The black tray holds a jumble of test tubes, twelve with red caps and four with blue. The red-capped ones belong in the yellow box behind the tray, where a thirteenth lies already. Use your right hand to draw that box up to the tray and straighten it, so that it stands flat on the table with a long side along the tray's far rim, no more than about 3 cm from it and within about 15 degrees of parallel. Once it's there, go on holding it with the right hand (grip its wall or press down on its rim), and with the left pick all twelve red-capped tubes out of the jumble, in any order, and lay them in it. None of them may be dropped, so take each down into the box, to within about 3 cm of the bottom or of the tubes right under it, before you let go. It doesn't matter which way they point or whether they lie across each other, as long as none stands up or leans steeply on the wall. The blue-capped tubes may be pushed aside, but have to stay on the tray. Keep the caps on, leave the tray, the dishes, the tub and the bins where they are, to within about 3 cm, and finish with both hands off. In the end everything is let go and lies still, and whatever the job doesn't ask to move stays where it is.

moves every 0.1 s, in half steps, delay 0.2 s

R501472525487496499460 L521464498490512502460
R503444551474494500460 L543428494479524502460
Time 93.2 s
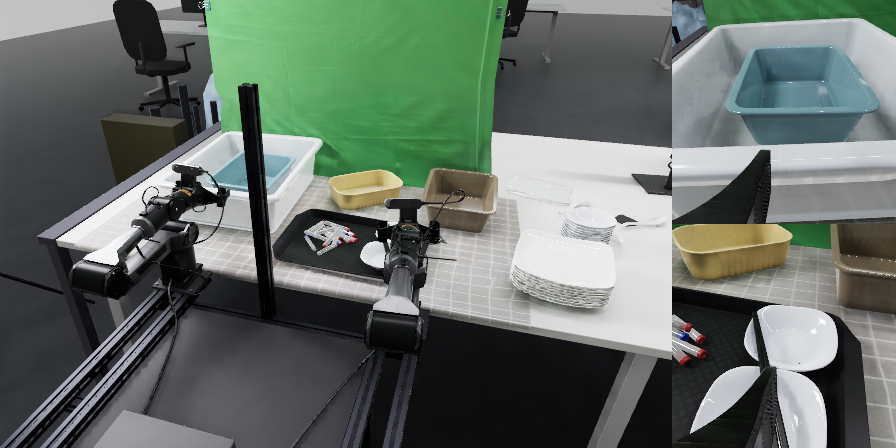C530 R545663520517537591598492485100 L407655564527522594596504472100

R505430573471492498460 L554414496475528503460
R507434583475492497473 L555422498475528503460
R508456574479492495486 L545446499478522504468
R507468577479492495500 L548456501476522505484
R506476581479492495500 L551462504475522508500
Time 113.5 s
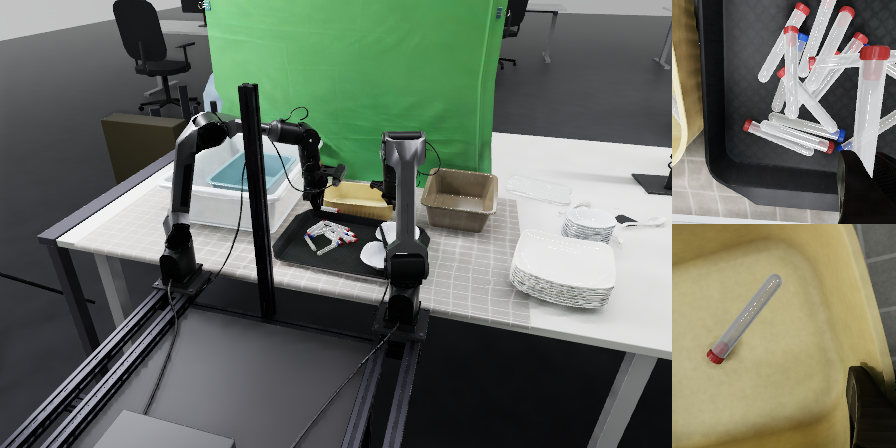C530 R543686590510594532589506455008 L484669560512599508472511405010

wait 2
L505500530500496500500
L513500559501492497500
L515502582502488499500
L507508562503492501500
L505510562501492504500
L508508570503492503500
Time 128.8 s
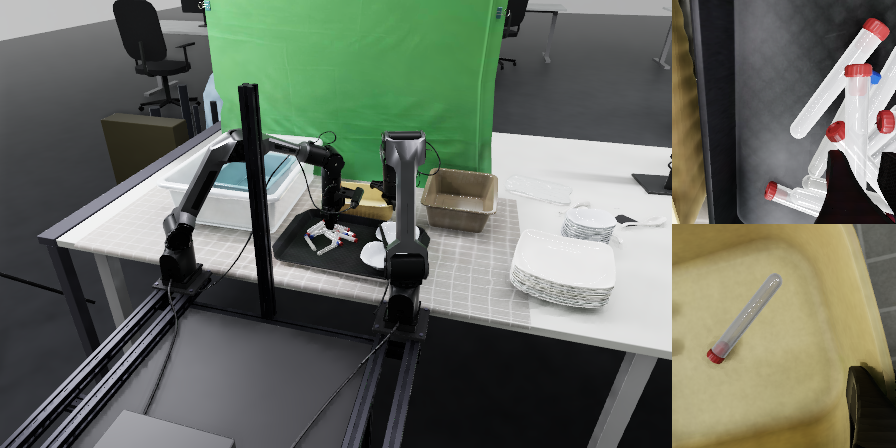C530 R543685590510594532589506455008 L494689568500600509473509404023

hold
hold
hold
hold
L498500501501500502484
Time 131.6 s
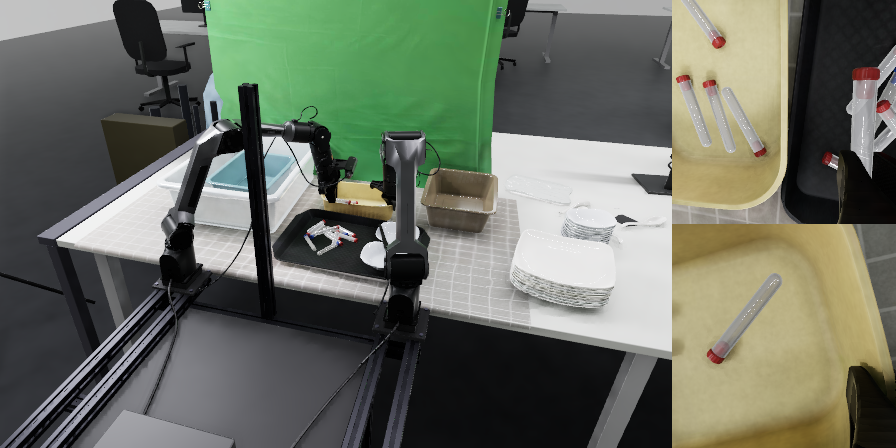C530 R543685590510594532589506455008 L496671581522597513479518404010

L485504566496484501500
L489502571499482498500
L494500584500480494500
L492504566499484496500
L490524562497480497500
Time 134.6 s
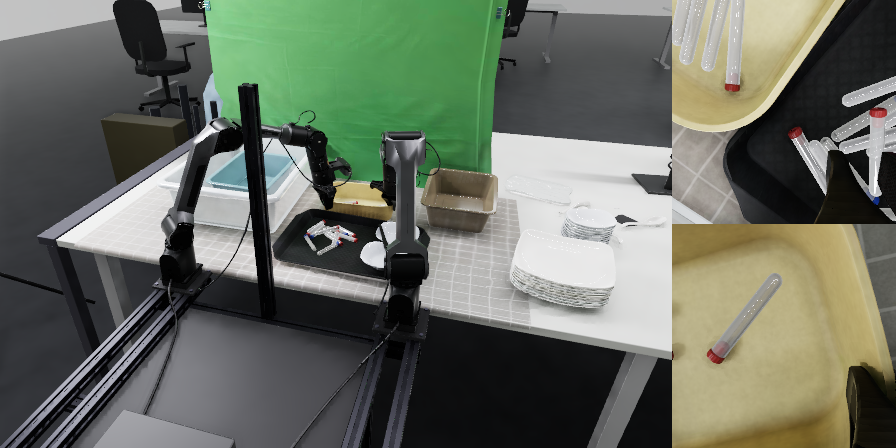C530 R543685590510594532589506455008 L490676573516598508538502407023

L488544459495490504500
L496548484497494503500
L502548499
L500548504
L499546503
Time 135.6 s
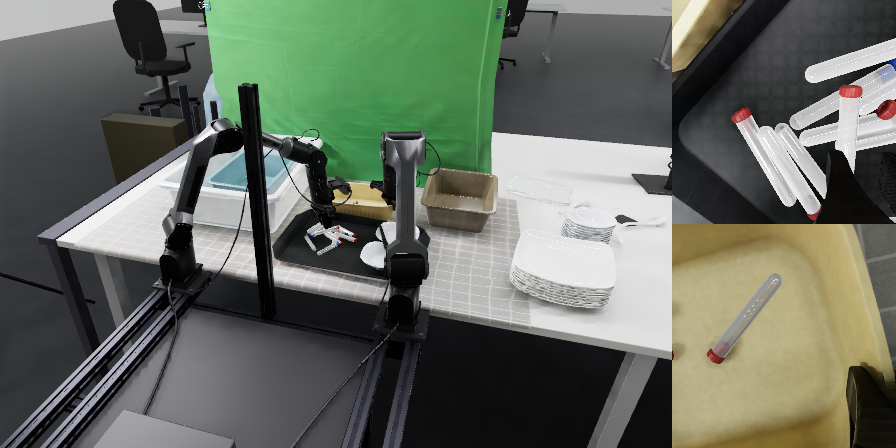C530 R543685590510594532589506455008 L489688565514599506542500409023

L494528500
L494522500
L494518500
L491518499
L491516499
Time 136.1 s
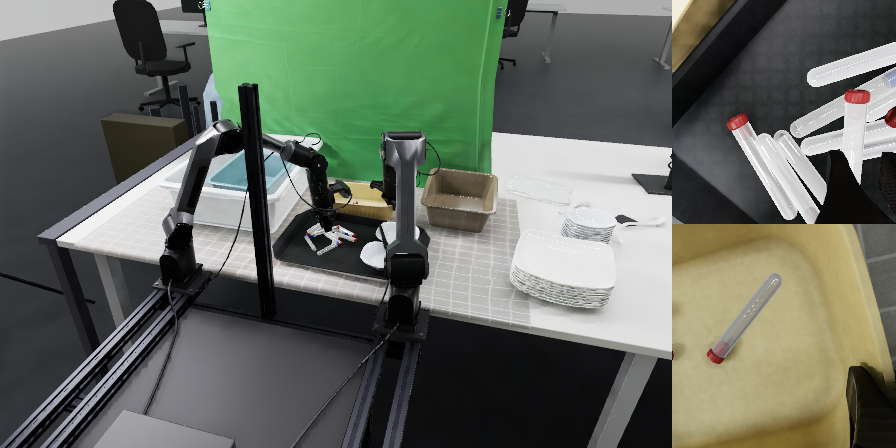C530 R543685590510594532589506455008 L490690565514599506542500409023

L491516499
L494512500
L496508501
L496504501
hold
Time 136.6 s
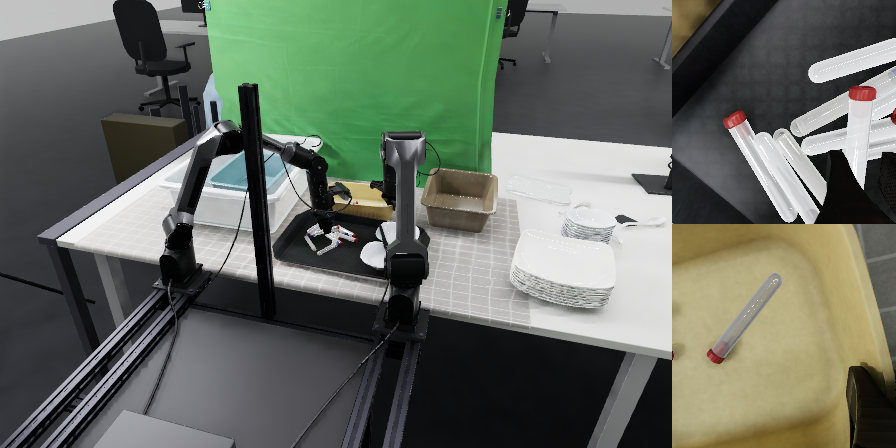C530 R543685590510594532589506455008 L489692565513599506542500409023

hold
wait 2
L501500502502500499484
L500500500502500499484
L504466499502506499492
L507432497503512501500
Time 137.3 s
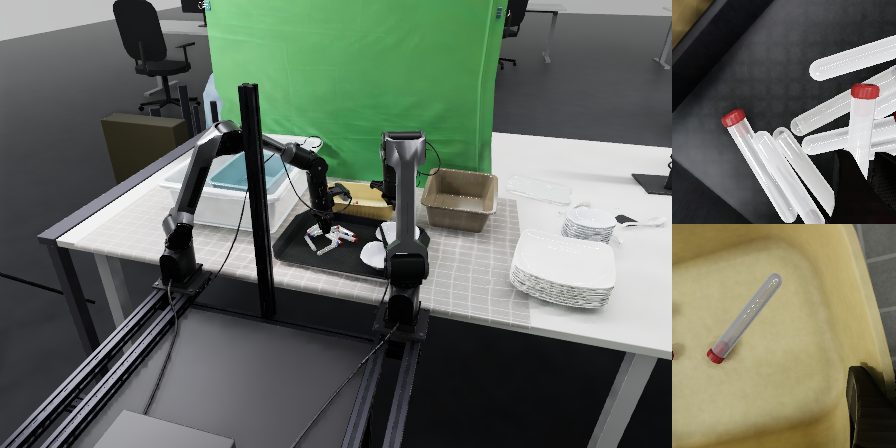C530 R543685590510594532589506455008 L489692565512599506543500410010

L525394492505522502500
L539368485508530503500
L530404484506524504500
L512448487503514503500
L497482493501506504500
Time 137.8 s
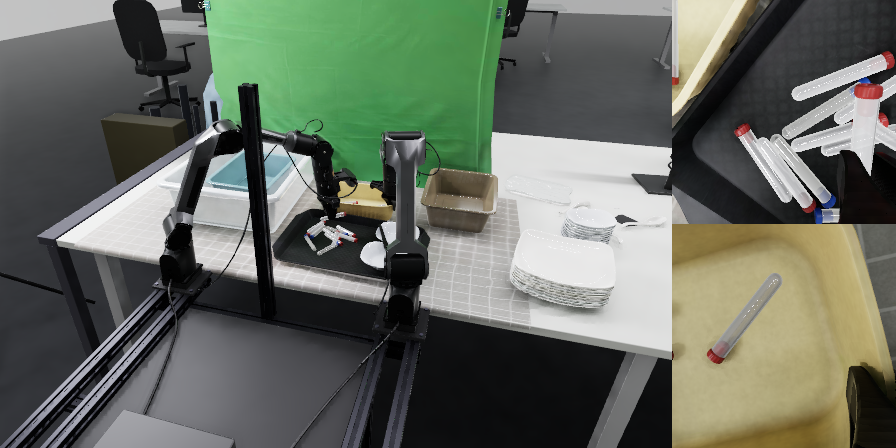C530 R543685590510594532589506455008 L495676564513599507532502405010

L497490497
L499490496
L499490496
L501490497
L501492497
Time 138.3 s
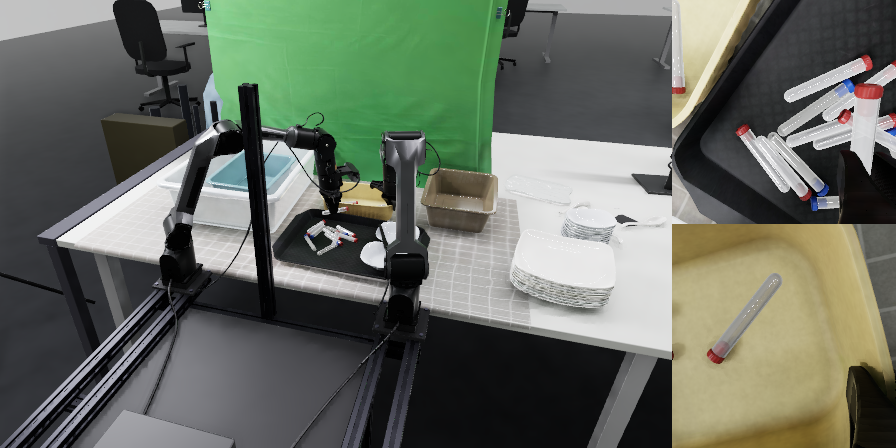C530 R543685590510594532589506455008 L495674564512599507531503405010

L502494499
L500496500
hold
hold
hold
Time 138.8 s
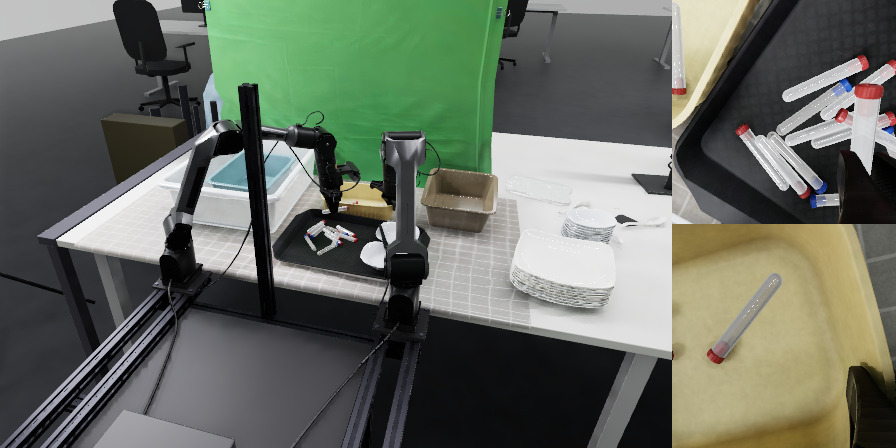C530 R543685590510594532589506455008 L495673563513599508530504405010

hold
L501498530502502499500
L502494559504504499500
L501492584504506499500
L496500566
L496504566502502499500
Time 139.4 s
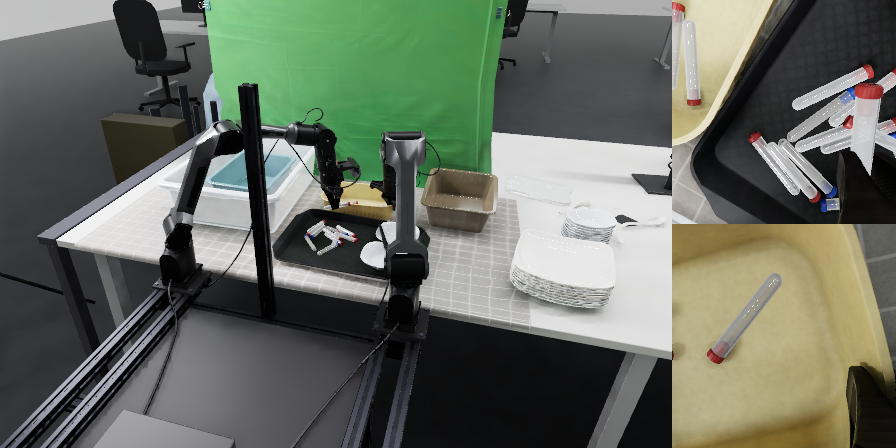C530 R543685590510594532589506455008 L496671570515598510527505404010

L500502571505502496500
L502500581506504493500
L501502562505502496500
L502502564504502494500
L503502572506502493500
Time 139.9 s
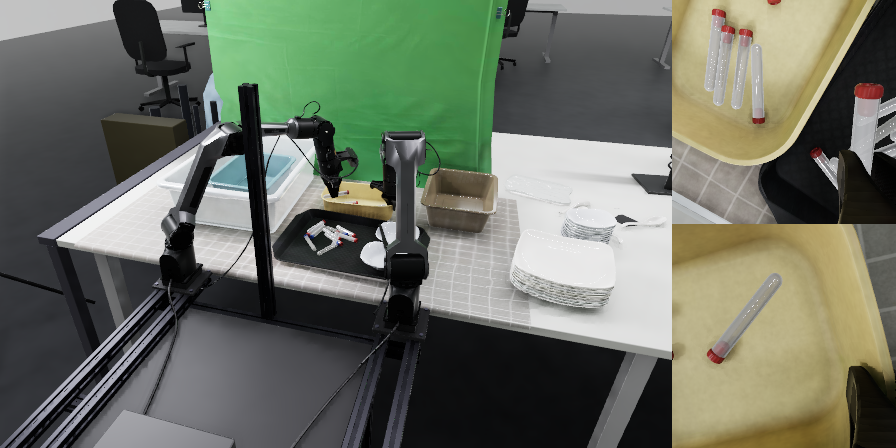C530 R543685590510594532589506455008 L495669585517598514524509403010

L504500582508504493500
L502504564504502494500
L505526556501504497500
L509548555500504500500
L510556552500504500500
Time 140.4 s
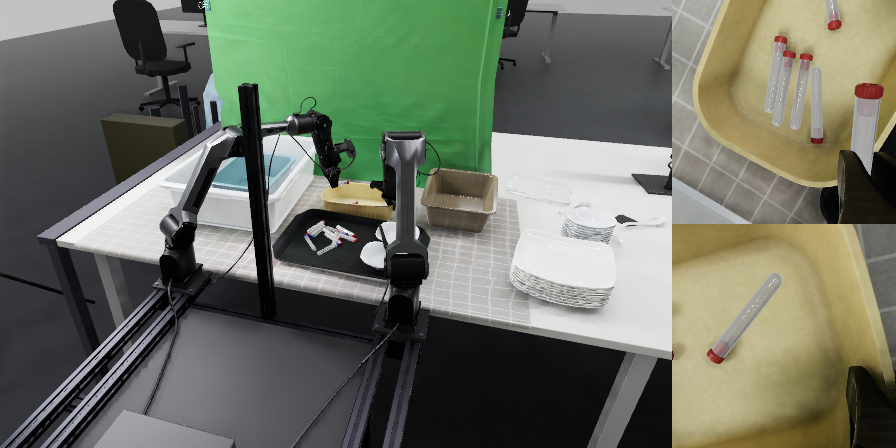C530 R543685590510594532589506455008 L496669598521596519522514403010

L508572538499504503500
L511582528497504503500
L516580519496504501500
L516576518
L517568515501502497500
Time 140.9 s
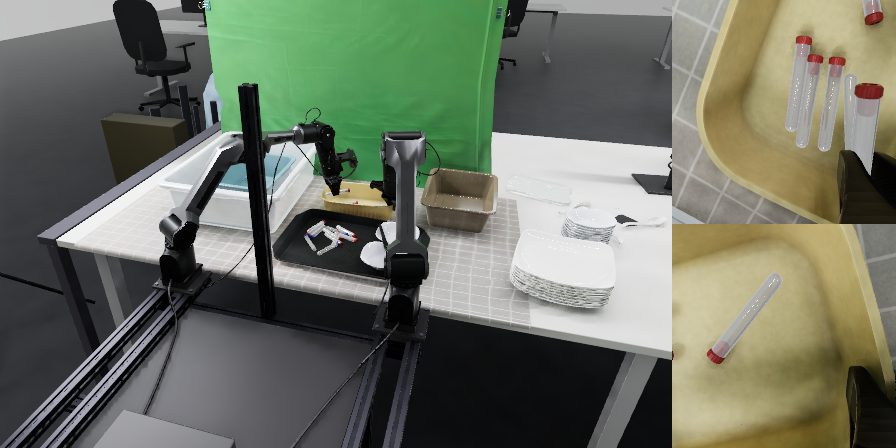C530 R543685590510594532589506455008 L497682604518597516517513402010

L513544512502500495510
L508528510500498496510
L499490503498488494507
L492458497495480493500
L491444488493468488500
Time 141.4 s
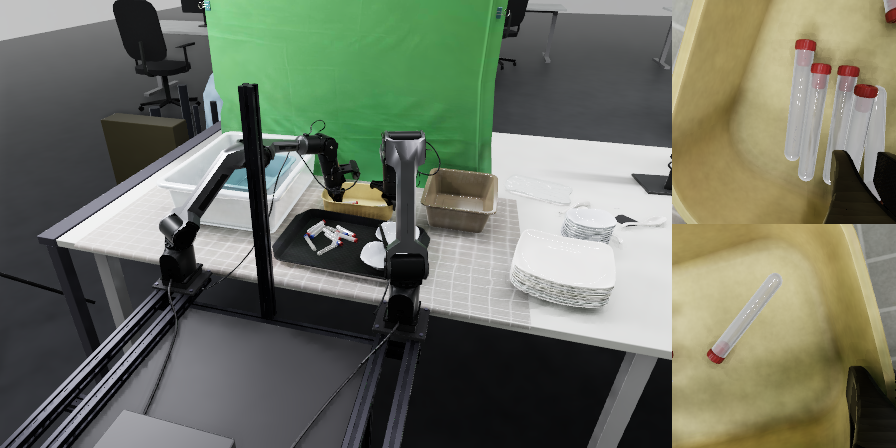C530 R543685590510594532589506455008 L499689606519597517516514402019

L488440481492460486500
L489454468489454487507
L491468461485452489507
L495484444482454492500
L496494431479456495500
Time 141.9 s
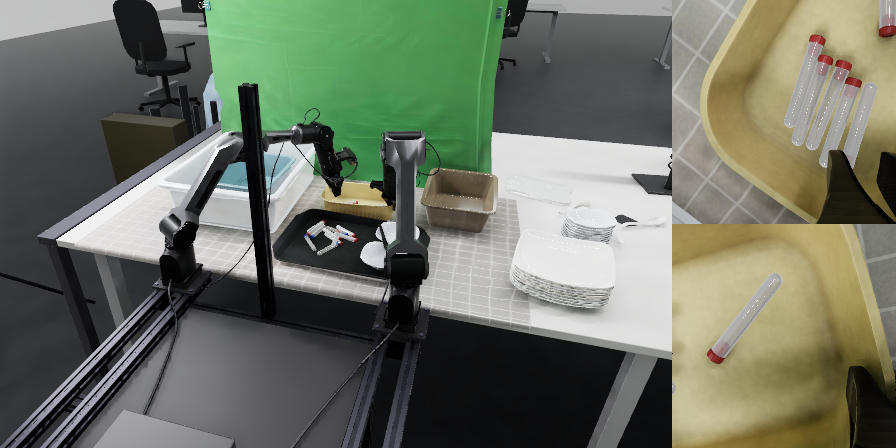C530 R543685590510594532589506455008 L497677602521596519541508409025

L496504420477456496500
L497510415475454497500
L496512413475454497500
L498510413477454496500
L500508412477454496500
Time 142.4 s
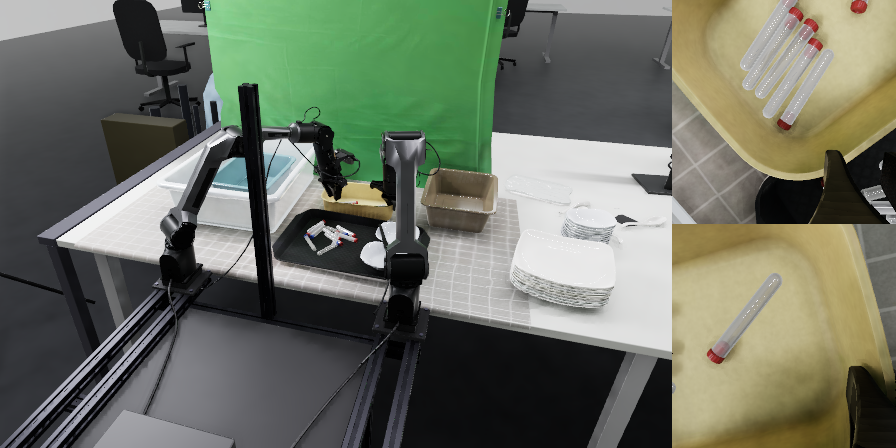C530 R543685590510594532589506455008 L496676587518598512566497425026

L502508413476454494500
L503508415478454494500
L504508417478454494500
L504510417478454494500
L504514417478454494500
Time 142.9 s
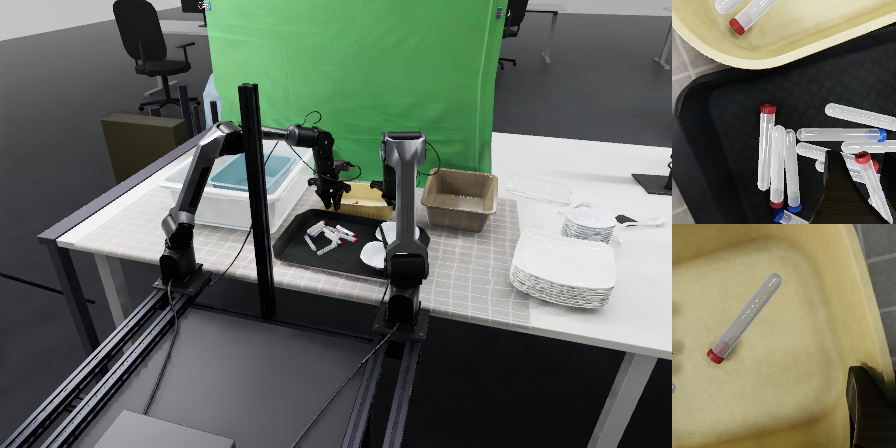C530 R543685590510594532589506455008 L494677570515599504586489449026

L503522419478454494500
L503526421478454494500
L505520447485466495500
L510530470491480495500
L513540489496490495500
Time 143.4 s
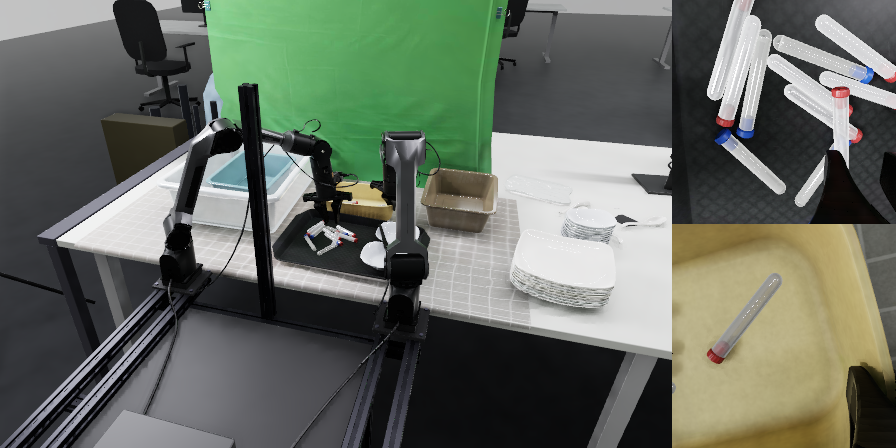C530 R543685590510594532589506455008 L493680554517599497596483478026

L514546497497494497500
L511546496
L509544494
L509540494
L507536495
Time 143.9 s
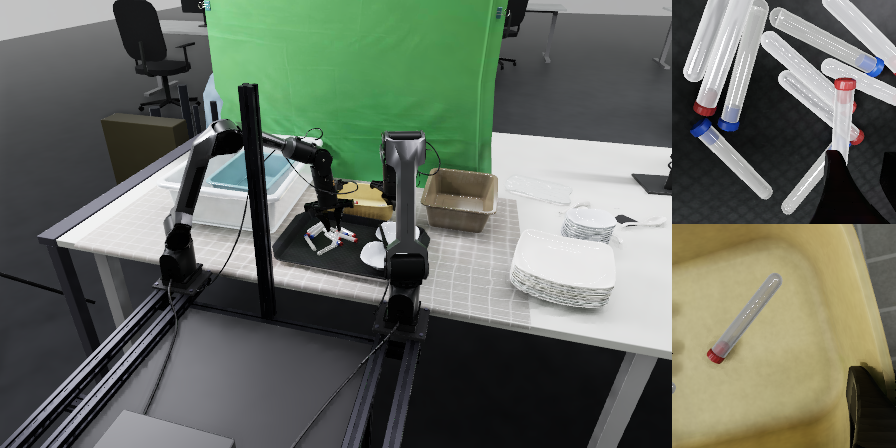C530 R543685590510594532589506455008 L495685553518598497596481481026

L507534495
L505532496
L506532493
L504528494
L502522495
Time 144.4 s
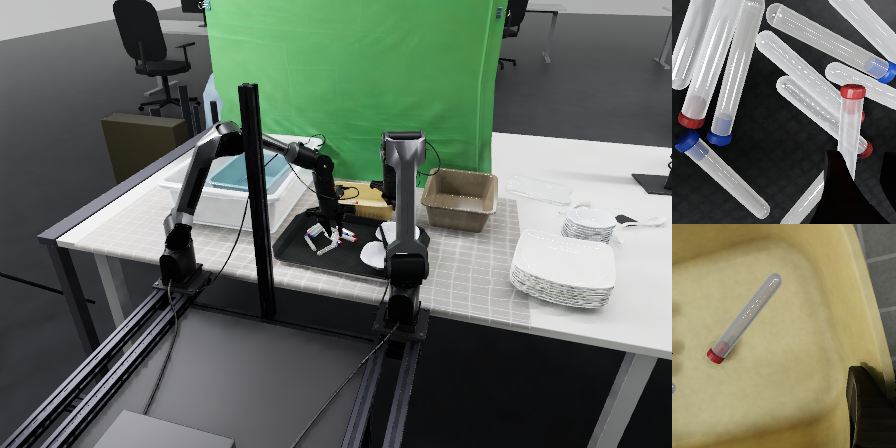C530 R543685590510594532589506455008 L496689553519598497596481481026

L500518496
L500516496
L500516496
L501512497
L501508497
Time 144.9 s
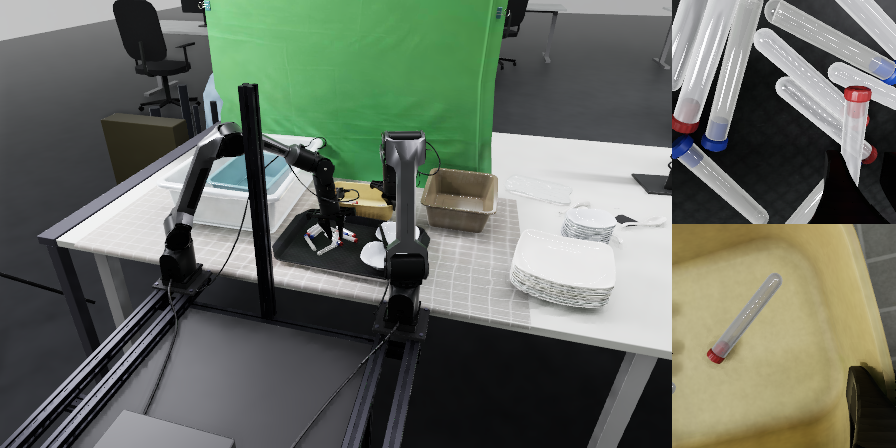C530 R543685590510594532589506455008 L496691553519598496596481482026

hold
hold
hold
hold
L500500500500500500481
L500500500500500500481
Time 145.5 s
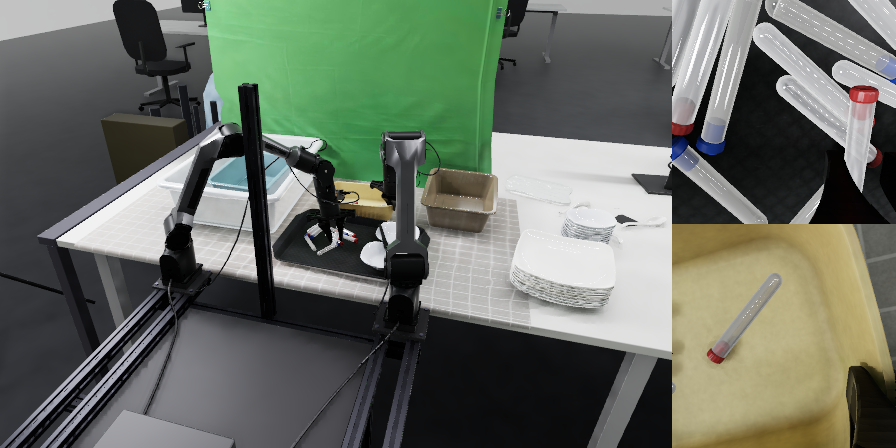C530 R543685590510594532589506455008 L497692552519598496596481482026

L500482500504506500491
L498462501508512499500
L505446502514524499500
L512432508521534498500
L519426510523540499500
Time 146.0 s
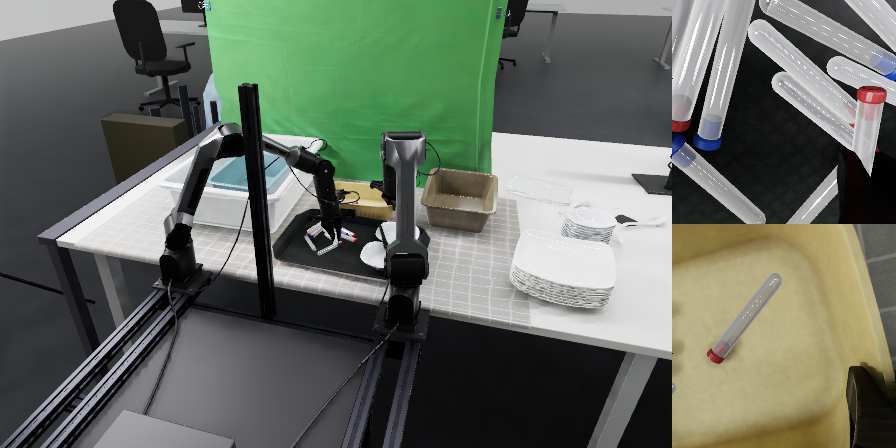C530 R543685590510594532589506455008 L497690552519598497596480478010

L523424510524540501500
L524426512524540501500
L524428512526540500500
L513452510518528502500
L503472507512516502500
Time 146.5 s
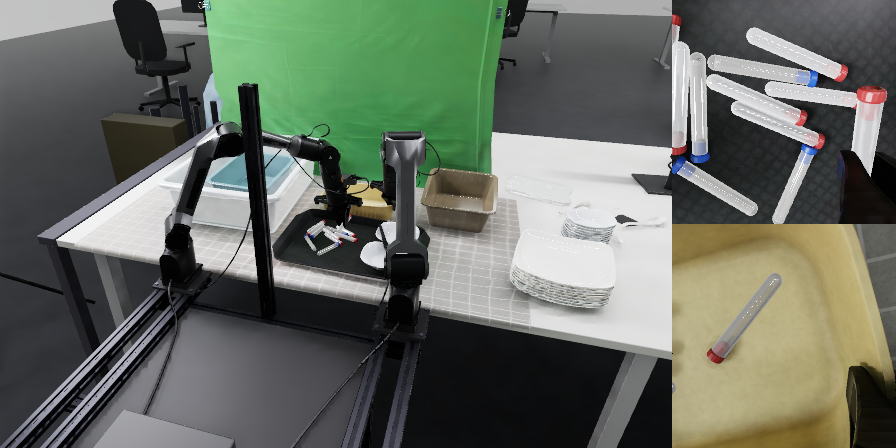C530 R543685590510594532589506455008 L503677553521598506586484451010

L496484506505506502500
L496488506
L496488506
L498488505
L498490505
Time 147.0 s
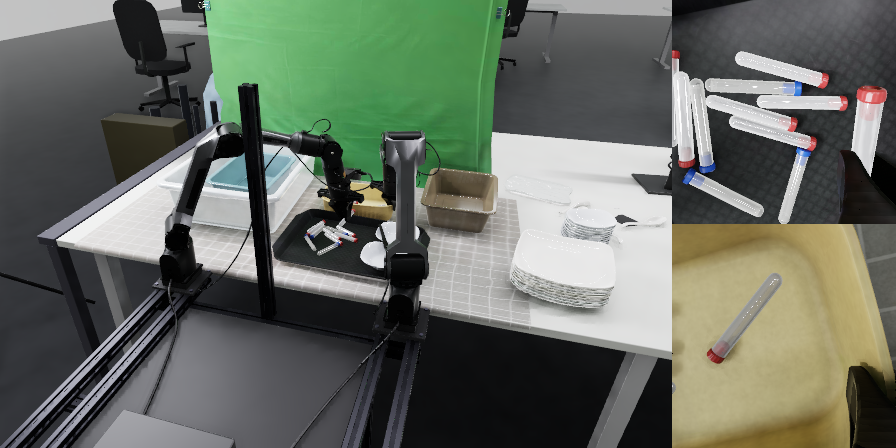C530 R543685590510594532589506455008 L504675553521598508583487446010

L500492504
L499494503
L501494502
hold
hold
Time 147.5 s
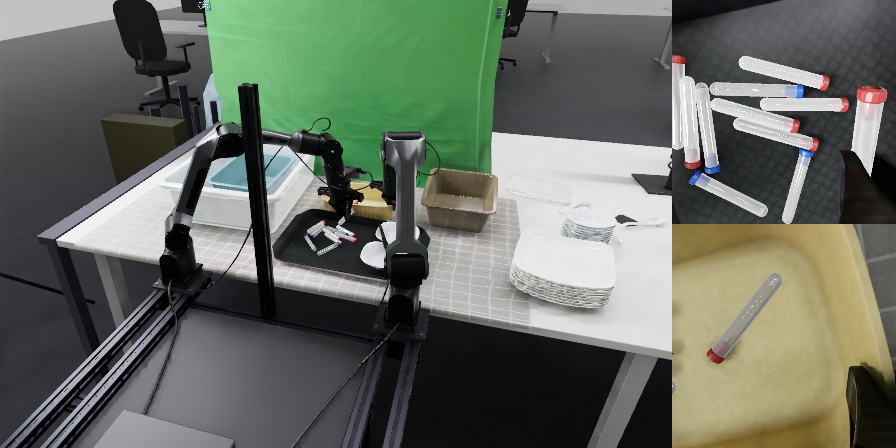C530 R543685590510594532589506455008 L503674554520598508583488445010

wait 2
L495496530504510499500
L489494560506520500500
L487492581507526502500
L486492589507528502500
L486498585506530504500
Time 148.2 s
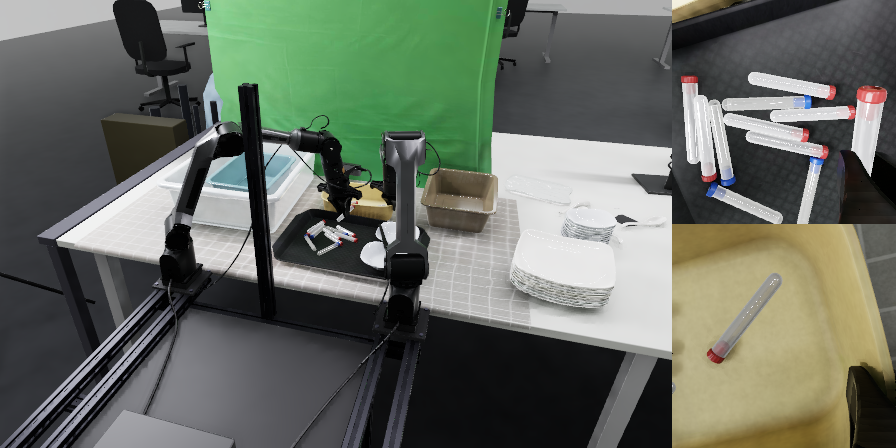C530 R543685590510594532589506455008 L503672561522597510577490437010

L487504581506530504500
L486504579504530505500
L485504581504530505500
L487504581504530505500
L487506581507530502500
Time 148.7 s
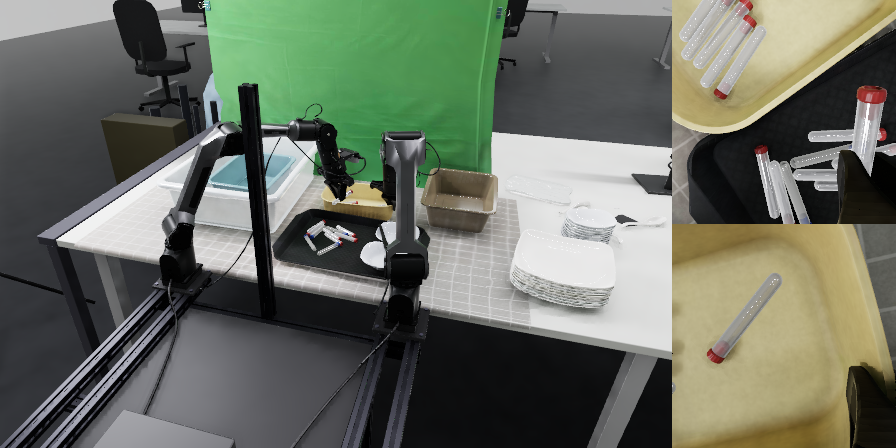C530 R543685590510594532589506455008 L500669579522597511562495422010

L487506581510532498500
L488506578511530496500
L496528571510534498500
L504552565508538503500
L513578544505538507500
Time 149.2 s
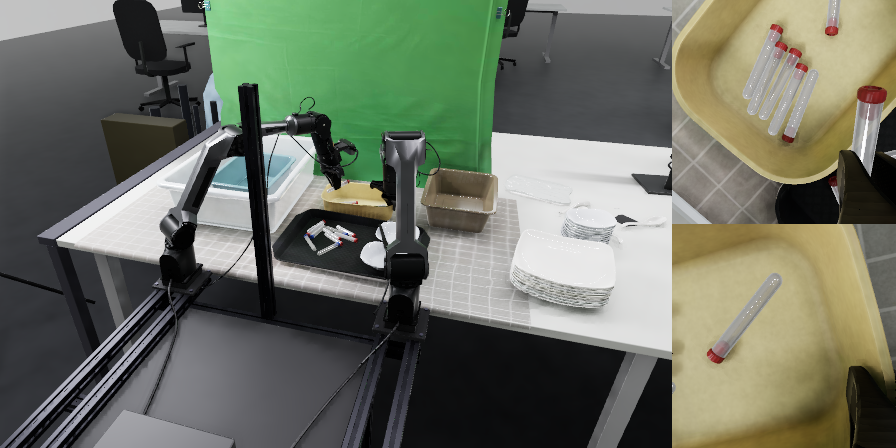C530 R543685590510594532589506455008 L497669596525596513543501410010

L516592524503536507500
L516586509500530506500
L518576508501520502500
L520568507501514497500
L515546505500508496508
